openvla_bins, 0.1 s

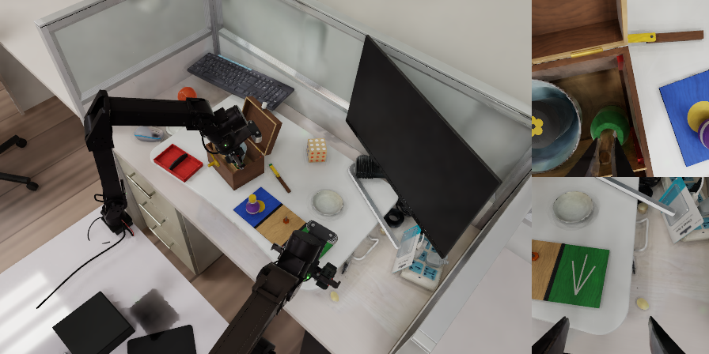R 118 198 996, 42 -2 91, 80 48 -36, 62. L -85 -54 1263, 33 43 84, 47 70 -54, 12. Camera 1063, 0 -61 -79

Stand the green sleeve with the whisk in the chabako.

128 128 128 128 128 128 185 128 129 129 128 128 128 0
